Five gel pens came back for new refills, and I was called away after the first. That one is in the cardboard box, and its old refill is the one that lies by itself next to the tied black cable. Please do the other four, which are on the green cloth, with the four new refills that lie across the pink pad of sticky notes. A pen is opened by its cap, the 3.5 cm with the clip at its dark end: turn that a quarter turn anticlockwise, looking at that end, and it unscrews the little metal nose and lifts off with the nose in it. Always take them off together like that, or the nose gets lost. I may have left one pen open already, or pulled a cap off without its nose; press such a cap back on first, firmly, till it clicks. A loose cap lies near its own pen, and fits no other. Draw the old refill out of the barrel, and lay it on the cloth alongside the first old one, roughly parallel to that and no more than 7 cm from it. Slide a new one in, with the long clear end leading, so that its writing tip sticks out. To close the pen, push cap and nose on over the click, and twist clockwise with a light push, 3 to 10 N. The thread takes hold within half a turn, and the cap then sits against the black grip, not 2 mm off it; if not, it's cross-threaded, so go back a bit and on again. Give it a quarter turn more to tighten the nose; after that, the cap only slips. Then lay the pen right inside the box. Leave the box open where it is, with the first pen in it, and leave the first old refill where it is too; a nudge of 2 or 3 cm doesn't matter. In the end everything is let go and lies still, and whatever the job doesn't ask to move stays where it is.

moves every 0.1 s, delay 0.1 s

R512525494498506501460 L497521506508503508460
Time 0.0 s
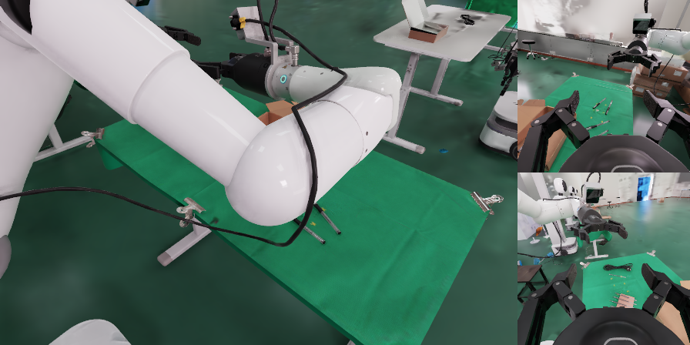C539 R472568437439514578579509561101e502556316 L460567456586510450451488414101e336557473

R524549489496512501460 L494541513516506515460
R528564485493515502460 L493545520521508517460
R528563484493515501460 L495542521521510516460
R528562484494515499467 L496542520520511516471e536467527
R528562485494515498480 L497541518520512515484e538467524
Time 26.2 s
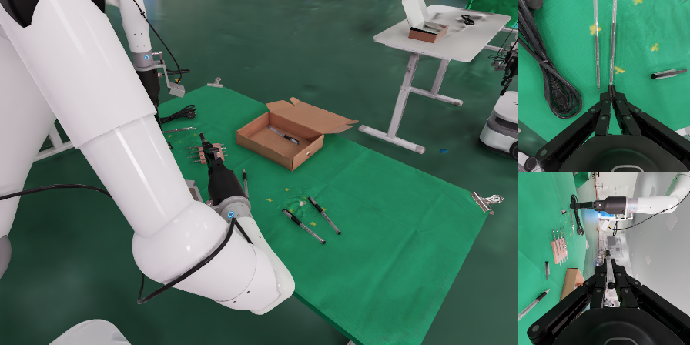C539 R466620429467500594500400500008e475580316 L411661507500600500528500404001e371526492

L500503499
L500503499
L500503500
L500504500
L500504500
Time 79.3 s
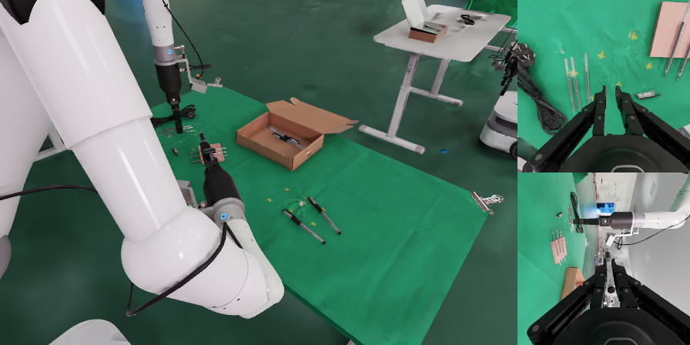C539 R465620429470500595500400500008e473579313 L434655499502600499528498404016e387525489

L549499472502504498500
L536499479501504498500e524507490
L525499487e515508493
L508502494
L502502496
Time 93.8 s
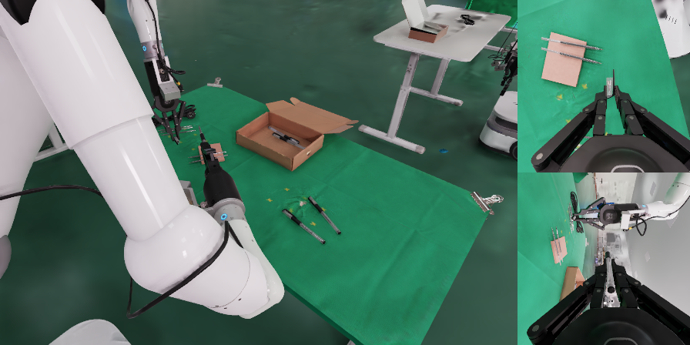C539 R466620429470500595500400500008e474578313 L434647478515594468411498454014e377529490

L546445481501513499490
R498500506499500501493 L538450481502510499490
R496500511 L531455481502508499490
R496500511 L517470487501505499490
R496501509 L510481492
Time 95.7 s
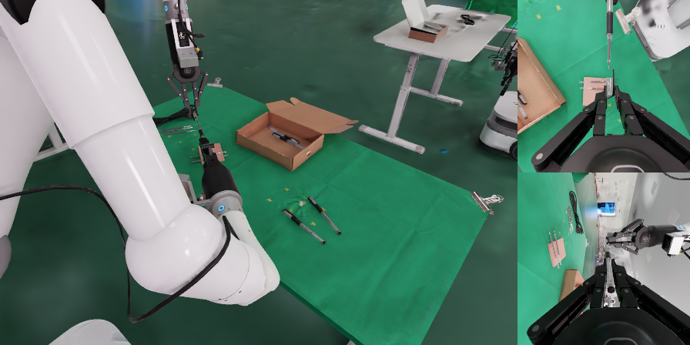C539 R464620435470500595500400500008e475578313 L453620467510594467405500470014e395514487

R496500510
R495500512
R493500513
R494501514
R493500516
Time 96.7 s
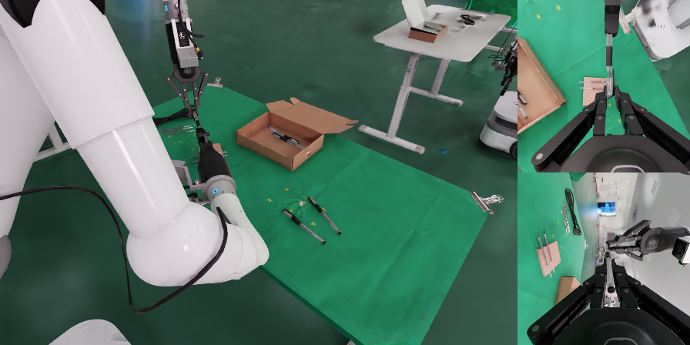C539 R460620446470500596501400500008e473581316 L453620467510594467405500470014e395514487

R496501508
R496502508
R496501508
R497501507 L501500498
R498501506 L501500498
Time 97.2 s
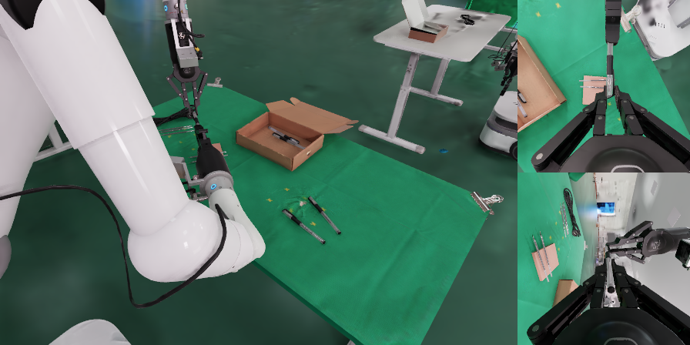C539 R459620451470500595501400500008e473582318 L452621468510594468405500469014e395514487

R498501503 L501500498
R498501502 L501500497
R498501501 L501499497
R498501501 L501499497
R498501501 L501500496
R498501501 L501500496
R498501501 L501499496
R498501501 L501499496
R498500501493499523493 L501500496
R499500501485499546493 L501500496
R500499501483500551493 L502499496
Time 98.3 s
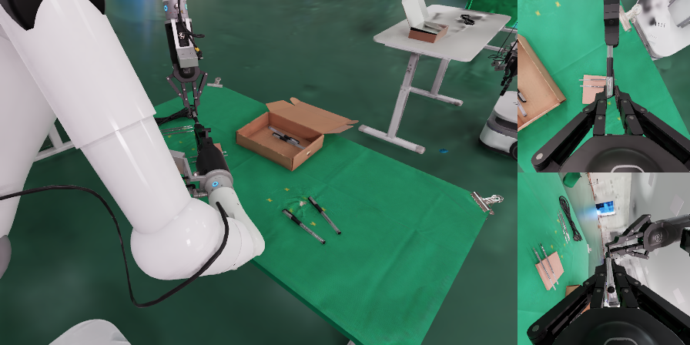C539 R458620451470500595525404508008e474582319 L452621469510594468405499469014e395514487

R500499500483500551493 L502499497
R501500500483500552493 L502499497
R502500501484500551493 L502499497
R501500501484500551493 L502499497
R501500501483500552493 L502499497
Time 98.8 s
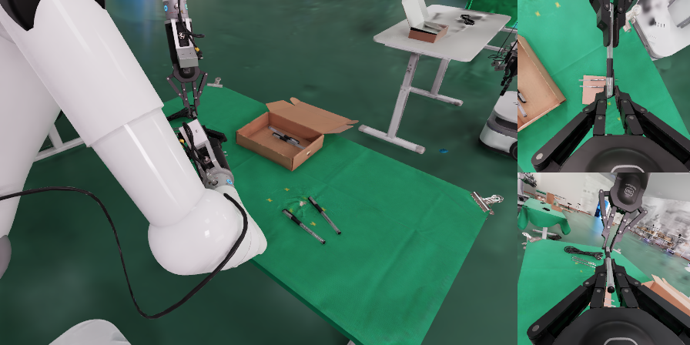C539 R459620452470500595592474529008e480579320 L452621468510594468405499469014e395514487

R501500500483500552493 L502499497
R501501501483500551493e506498503 L502499497
R501501501484500551493e504499505 L502499497
R501502501484500551493 L502499497
R501502501483500552493 L501499497
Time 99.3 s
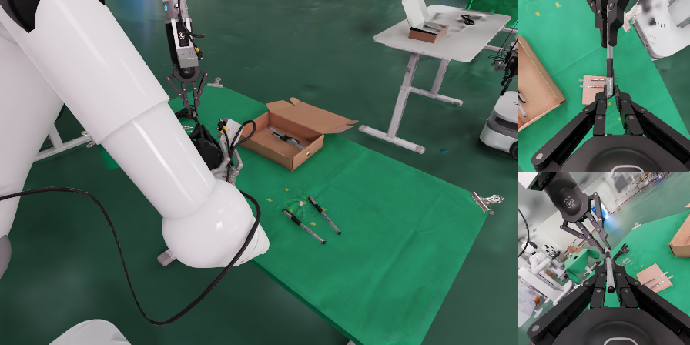C539 R459621452470500596560578519008e484577322 L452621468510594468405499469014e395514487

R501502501483500552493 L501499498
R501502501484500552493 L501499497
R500502501484500551493 L502499497
R499502501483500552493 L501500498
R499502501483500552493 L501499498
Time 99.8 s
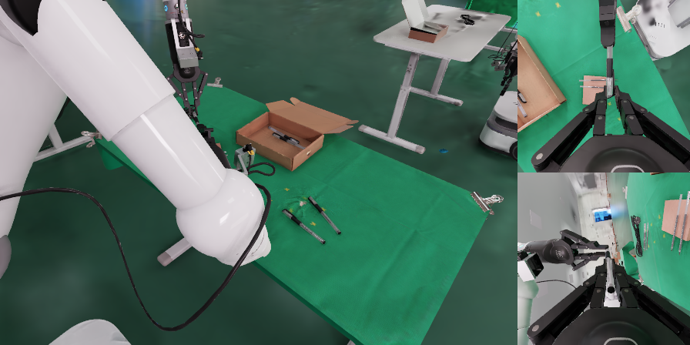C539 R459621452470500595475597492008e487576325 L452621468510594468405500469014e395514487

R499502500484500551493 L501499498
R499502500484500551493e499502503 L501499498
R499502501490500529493e498502500 L501500498
R499502501498500506493 L501500498
R499502500 L501500498
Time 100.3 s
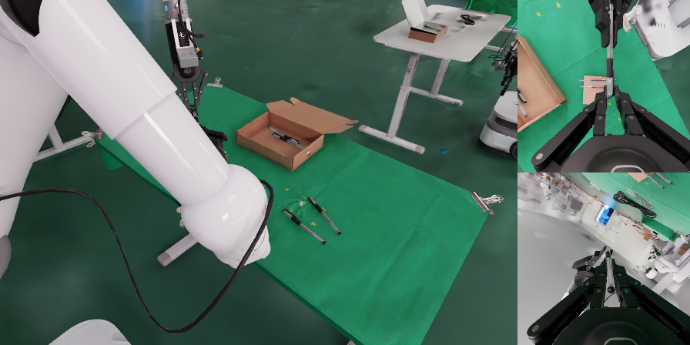C539 R459621452470500595417550474008e488576327 L452621468510594468405500469014e395514487

L501499498
L500499498
L500500498
L500500498
L500500498
R499501500499500500519 L500500498
R499501500499500500519 L500499498
R499501500500500500515 L500500498
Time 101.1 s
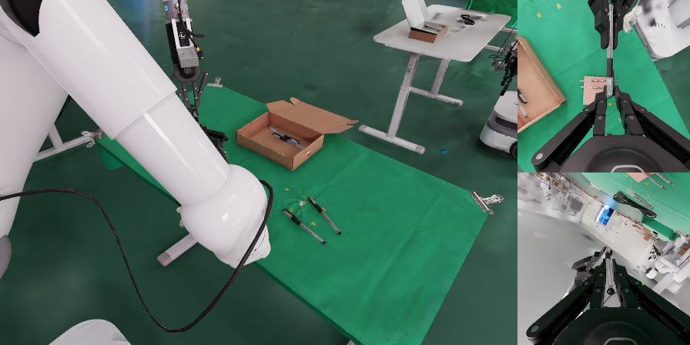C539 R459622452470501595417549473022e488576327 L453620466511593466405500470014e395514487

L497503505
R498499500 L497502505
L498501503
L499501502
R502499495 L505510504
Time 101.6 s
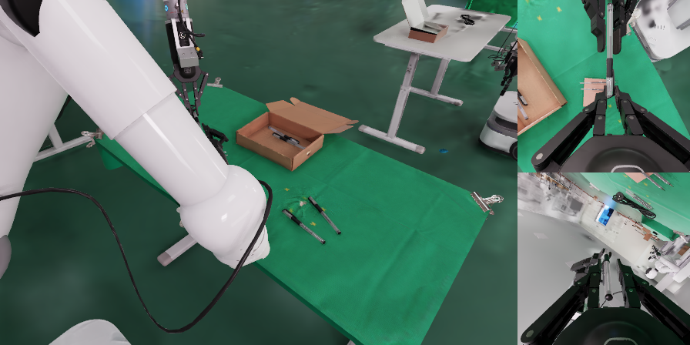C539 R459622452470500595417549474025e488575326 L453620467510594467405500470014e395515487

R504500489 L510519505
R513502473500499494496 L522533508502494498490
R521504460500499489500 L531541511504489496490
R533509461501497476500 L540533521507487493490
R537511468501495465500 L547522529508487491490
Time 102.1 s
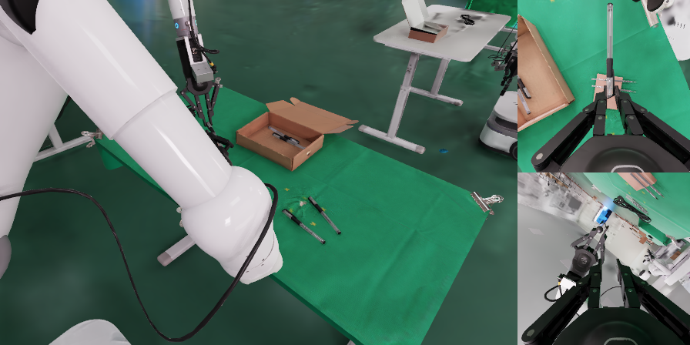C539 R465623438467505594428564472022e492571322 L466635474520595475410507457014e398521486

R542509473502493462500 L552515534509486488490
R541510472501492462500 L551516534509485488490
R541510473501491462500 L550515533508486488490
R540509473500490463500 L551515535508486487490
R541510474500489464500 L548517528508488487490
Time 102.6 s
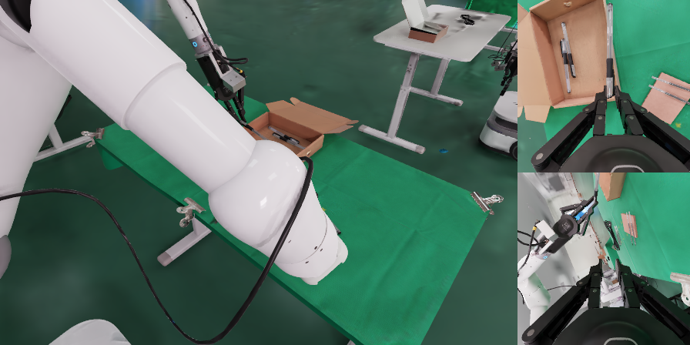C539 R482628426463524590484594469022e500559317 L490641491542591496427531438014e398527485

R541509473499488465500 L544521523508489488490
R541509474499487466500 L533526513505493492490
R541509473499485466500 L524529505503498496490
R540509473498484467500 L515531501
R540508474497483468500 L512530496e514531481
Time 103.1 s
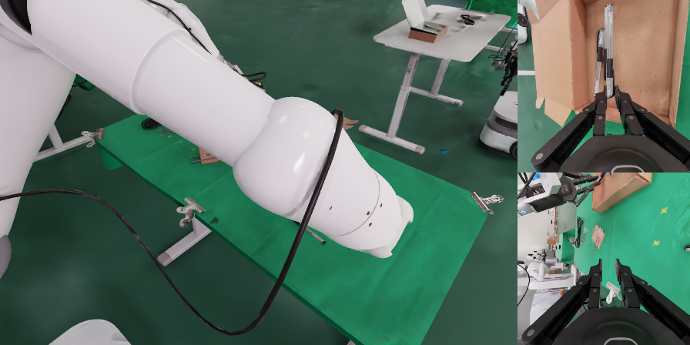C539 R501634412464548580549583473022e507545315 L507652503554583512442547433014e403538480

R541508475497482468500 L509522493e510524484
R540508475497480469500 L504518492
R539508475496479471500 L503508494
R540507475496479472500 L502502496
R539507475495477473500 L502500497
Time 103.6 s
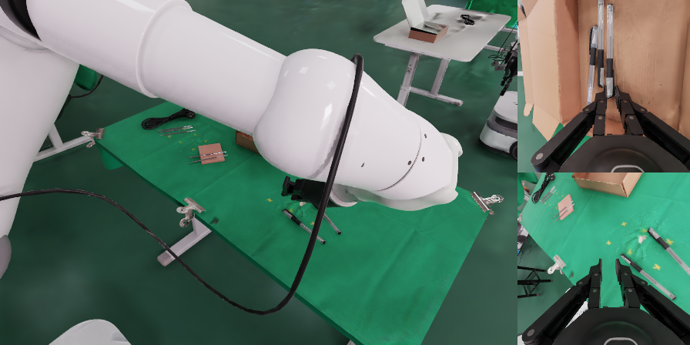C539 R520639399470571564591541497022e511535316 L509660502554583512443547433014e407547474

R539508475494477474500 L502500498
R536510479494475475500e505495510 L501499498
R531513482494473477500e505499512 L501499499
R519523490494470480500
R509531498495470483500
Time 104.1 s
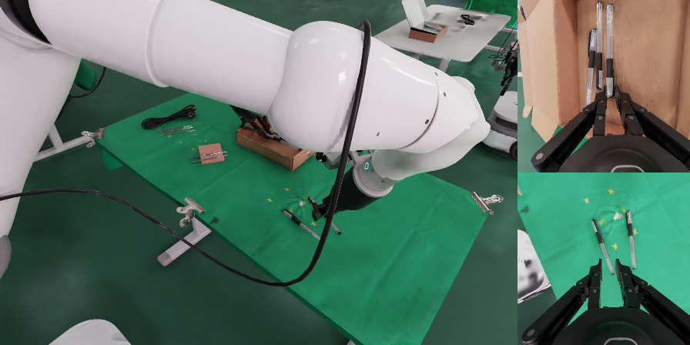C539 R537645386481588544592500539022e514532320 L510660501554583511442546433014e407547474

R502528503496477489500
R499520504497485494500
R499510503499493497500
R500503502
hold
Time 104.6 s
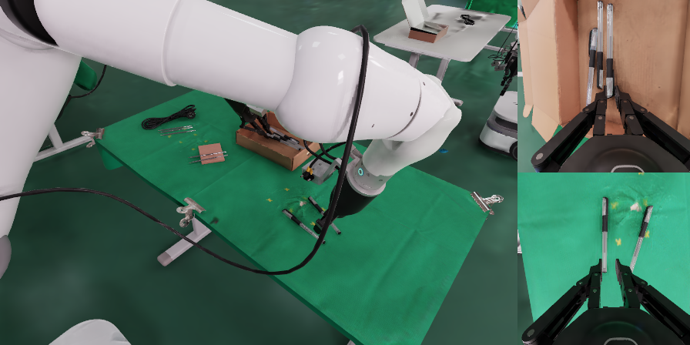C539 R538655387482592534575490565022e516535328 L510660501554583511443546433014e407547474

hold
hold
hold
R499505501499502501500 L502499501500500500514
R497511501498503502500 L503498503500500500509
R495515501498502502500 L502499500500500500507
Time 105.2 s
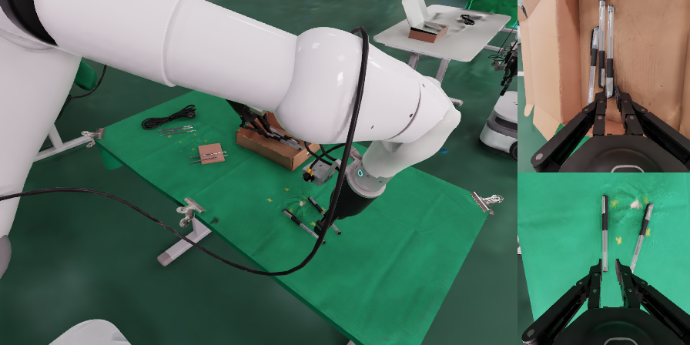C539 R538656387483592534576491564022e516535328 L510660502554583512443547432018e407546475

R496517501 L501500497
R498514501 L496482497500501500506
R498511502 L491464499500500500506
R499505502500500501478 L487452505
R499502501500500501478 L484450507502501501500
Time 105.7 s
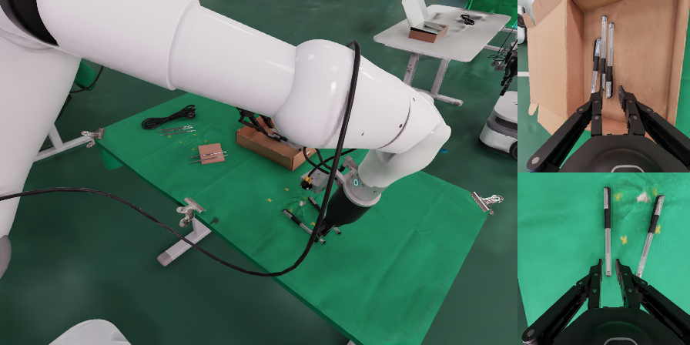C539 R538663387482593533577493563017e516539332 L509651499555583510444545431027e404540479

R498500502500500501488 L474451498498502504500
R498500502501500500494 L467451491495502506500
R490484511500499501494 L461452486492501507500e479467512
R483469519498498503494 L460453483492500508500e481470509
R475468533499495502494 L458470472491500509500
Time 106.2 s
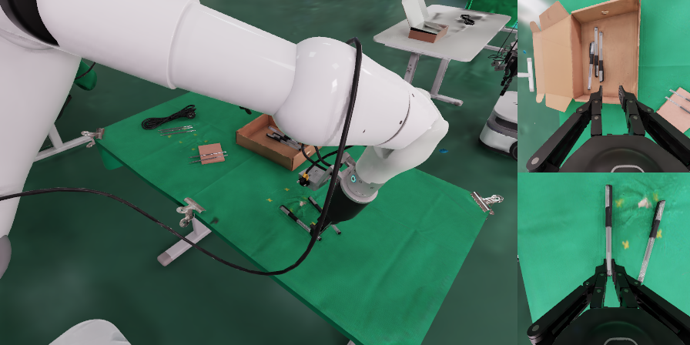C539 R533658391479592532578496563008e516537333 L491626491545589499438531428027e393522487

R468478539499495502493 L460485461490501509500
R462485543499494501493 L465507453490500509500
R462489546500494500493 L471521451491500508500
R460489548501494500493 L472530448492502508500
R461490547500494500493 L472532448491501509500
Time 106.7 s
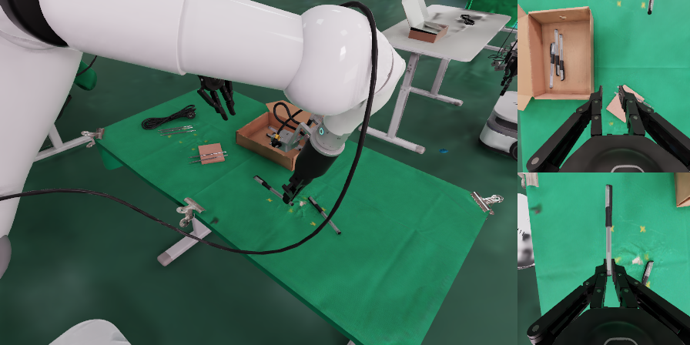C539 R515650411474592528574500568008e518532340 L475629469532593484435510425027e391519489

R460490547501494498493 L480523461494501506500
R459489548502494497493e499502528 L485516473496501504500
R460489546503494497493e498503529 L493509488
R461490546503494497493 L497505496
R470493533502495497493 L499502498
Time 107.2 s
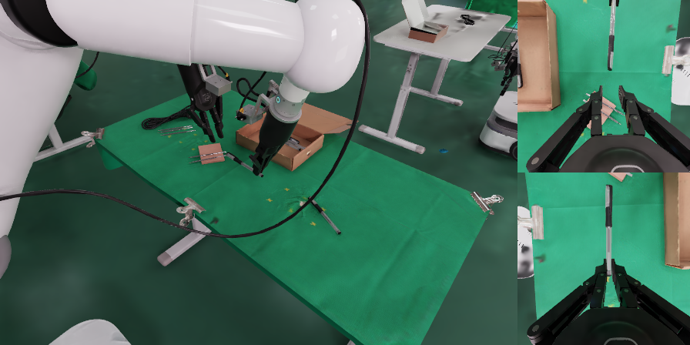C539 R498645432475593528569497572008e518532352 L469636458527594478434501425027e392523488

R479494524502496498493 L498501499
R491498510 L498501499
R496499504 Le500505499
Le500505499
hold
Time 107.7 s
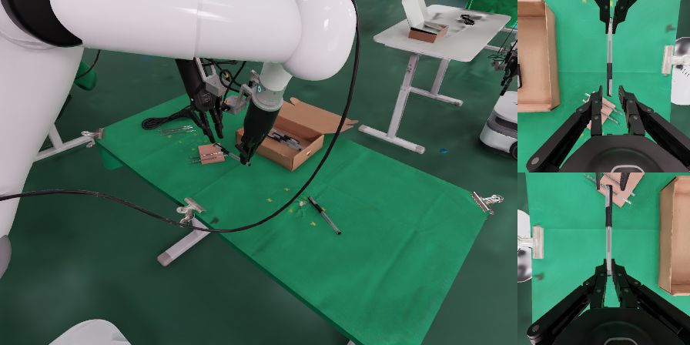C539 R491643440476593529566494575008e518531359 L469636457526594478434500425027e392524488

hold
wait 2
L500505502
L500511503
L500515503
L500516502
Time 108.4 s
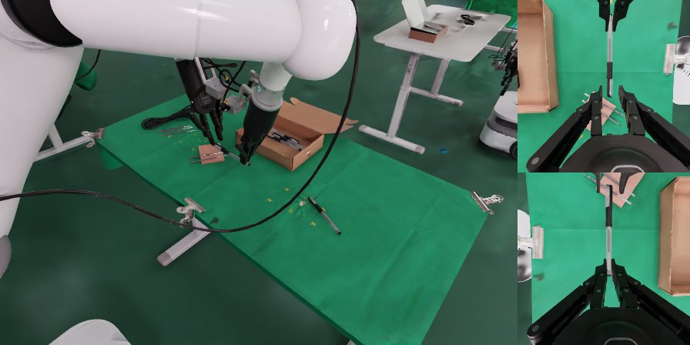C539 R491643440476593529566494575008e518531359 L469638458526594478434501425027e392526488

L499514500
L500512499
L500506500500501501472
L500503500500501501472
L501500499499500500483
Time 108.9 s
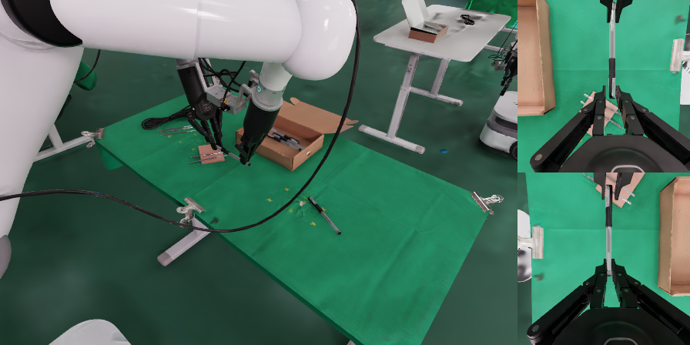C539 R491643440476593529566494575008e518531359 L469643459525594478434500425013e392529487

L501500499500500500491
L501500499500500500491
L501499499500500500491
R500500500500500500540
R500500500500500500540
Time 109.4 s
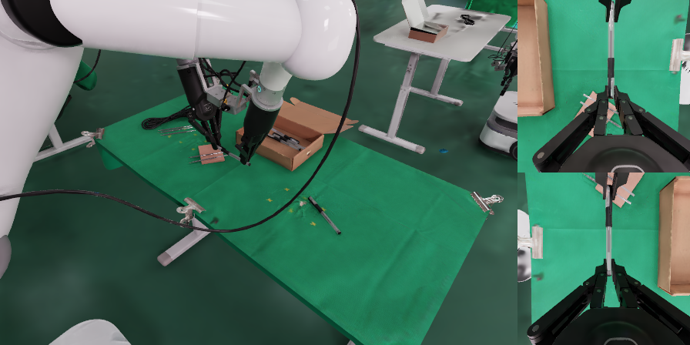C539 R491643440476593529566494575011e518531359 L469644459525594477434500425010e393529487

R500500500501500500540
R500500500501500500524
R501501500500501500511
hold
hold
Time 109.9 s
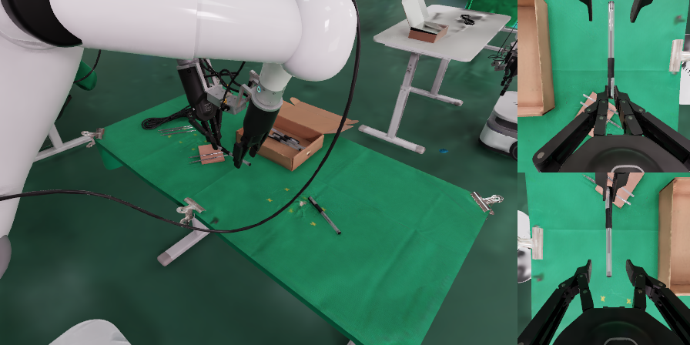C539 R491643440476593529566493574057e518532358 L469644458525594477434500425010e393529487

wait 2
R495497501505502505500 L497497502500502500491
R489493502510504511500 L495493503500505500491
R487491500513507516500 L493490506500506500491
R486490500514509518500 L492488507500507500491
R485490500516511519500 L491487508500508500491
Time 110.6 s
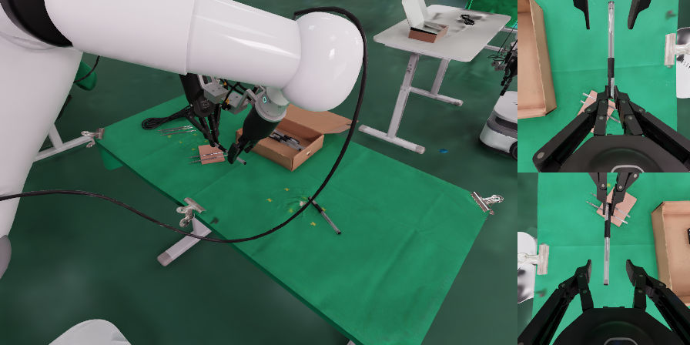C539 R485640442464582545570492571057e517538345 L467641459523594475428500431010e393527487

R482489501517511520500 L491486508500508500491
R481489500517512520500 L490485508500508500491
R480489502518512519500 L490484509500509500491
R478489503518511518500 L490483509500510500491
R475488504518511519500 L490483509500510500491
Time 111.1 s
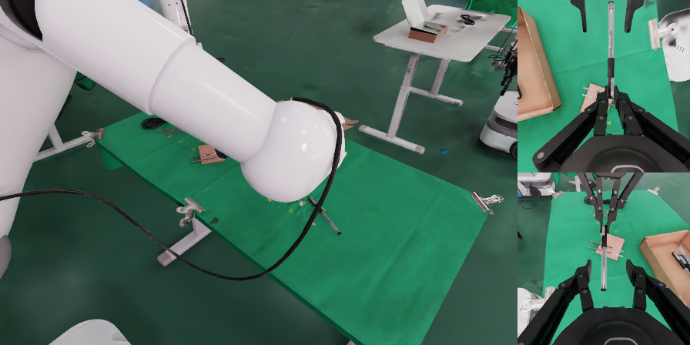C539 R477632445453548575583493556057e506555325 L461633462519594472417500445010e392524488

R472485506519511517500 L489482507500510500491
R471484507519512516500 L489482508500510500491
R472483509517511513500 L489482508500511500491
R474483510516511511500 L490483508500510500491
R480485509511509507470 L492486505500508500491
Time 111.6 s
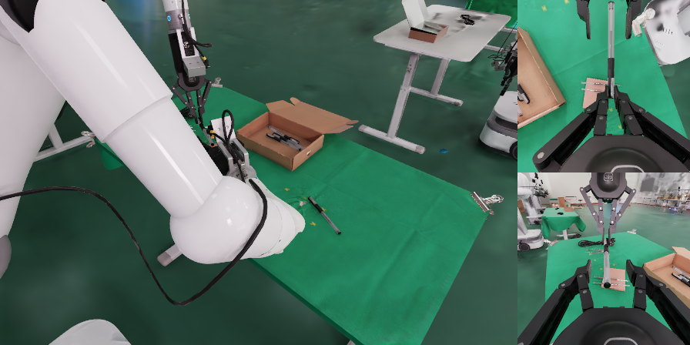C539 R464624449464506593593497536057e484576320 L455624467512594468407500464010e394519488

R483489507506507505470 L494489504500506500491
R494493505503504502479 L497494502500503500491e504490498
R498498502501501502494 L500498501e502492499
R502499501 L501499502
R501498501
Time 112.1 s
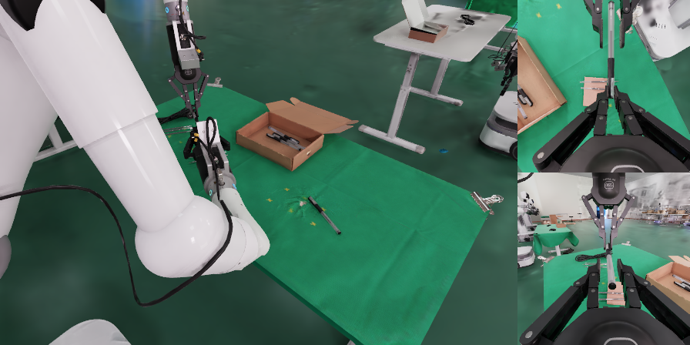C539 R460621451470500595595500530028e475581320 L453621467510594467405500469010e395515487

R500498501
R500498501
hold
hold
hold
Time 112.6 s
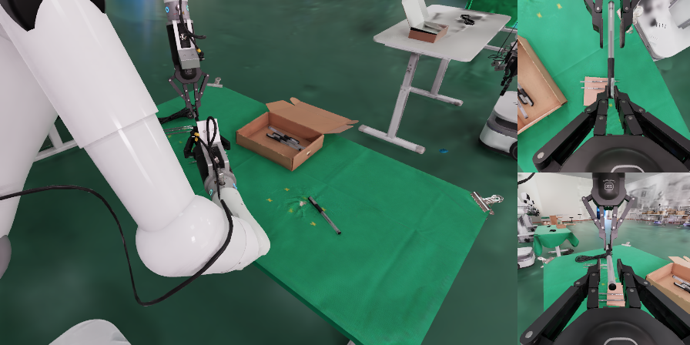C539 R460621451470500595595500530028e475581320 L453621468510594468405500469010e395515487

R501500500
R502500499
R501499499500500500473
R501500499499500500473
R501500499499500500484
R501501499500500500493
R501502499500500500493
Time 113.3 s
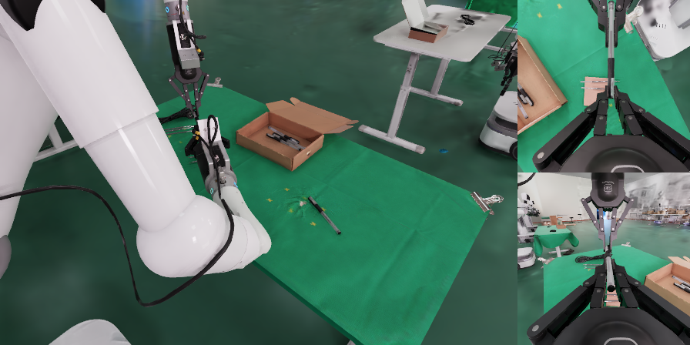C539 R460620451469500595595500531008e475581320 L453621468511594467405500469010e395515487

R500502500500500499493
R500502500506500478493
R500501499513500458493
R500501499515500453493
R500502499515500453493
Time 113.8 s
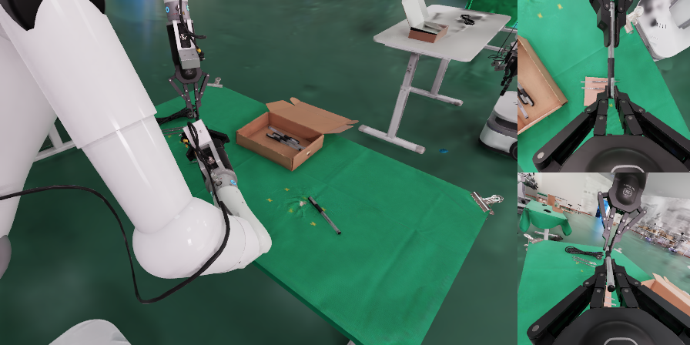C539 R460620451469500595586458528008e473582320 L454621468511594467405500469010e395515487

R500501500516500453493
R500501500516500453493
R500501500515501453493
R500501500515501453493
R500501500515500453493
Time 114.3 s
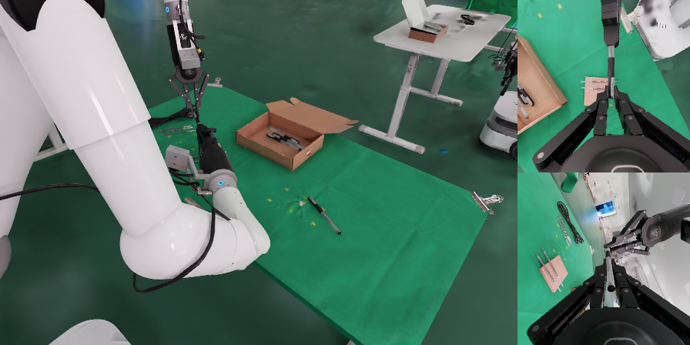C539 R460620451469500595517402506008e469584321 L454621468511594468405500469010e395515487

R500501500516500453493
R502500495509500474493
R503500491502500495493
R507500479497500507493
R510501470495500515493
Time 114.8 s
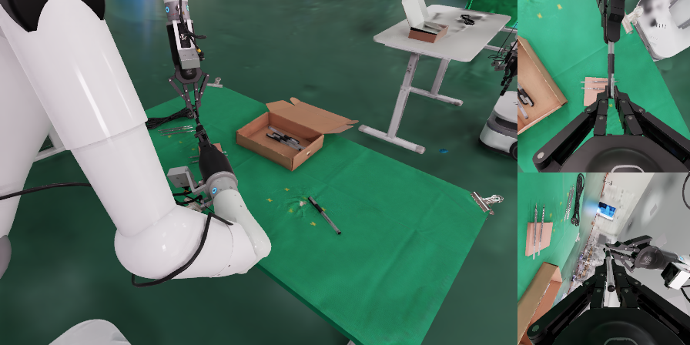C539 R461620448469500595470405490008e467585321 L453621467510594467405500469010e395515487

R512501463494500517493
R512500461494500518493
R510499467496500514493
R507500474497500510493
R503499487499500505493
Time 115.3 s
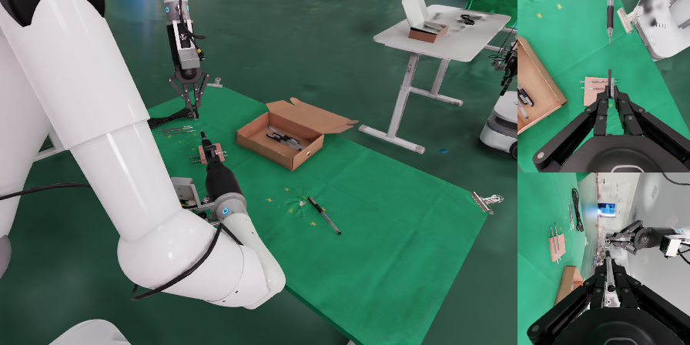C539 R466621430470500595499400500008e471581315 L453621468510594468405500469010e395515487

R501498496
R499498500
hold
hold
hold
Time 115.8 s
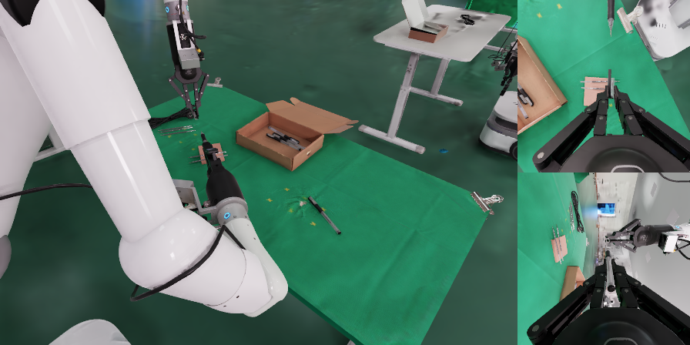C539 R467621429470500595500400500008e471581315 L453621468510594468405500469010e396516487

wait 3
L518523499500489501491
L536546497500478502491
L542559493500474501491
L542559491500474501491
L539558491499476500491
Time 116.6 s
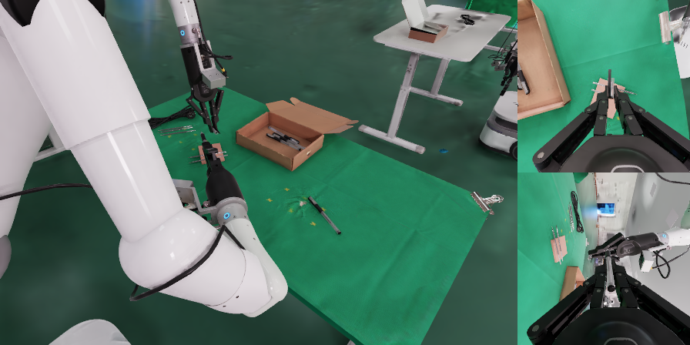C539 R466621429470500595500400500008e471581315 L468638468519595473420499440010e400524485

L538557490499477499491
L521546491500486499491
L508536492500496499491
L501523495
Re504496497 L499516496
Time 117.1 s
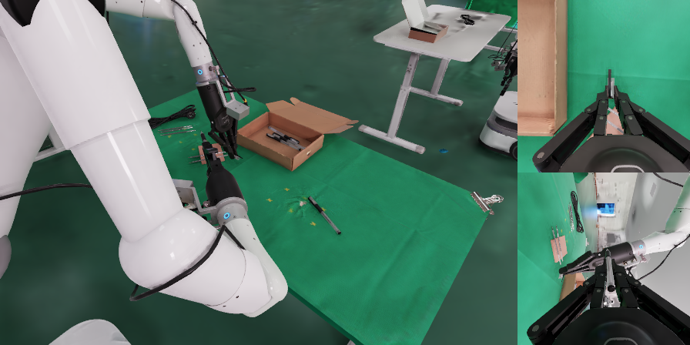C539 R466621429470500595500400500008e471581315 L480660467527594480439500421010e405537479

Re504496497 L500507496499500500515
R502502499 L500502497499499500515
L501500497499500500512
L500501498
L500501498
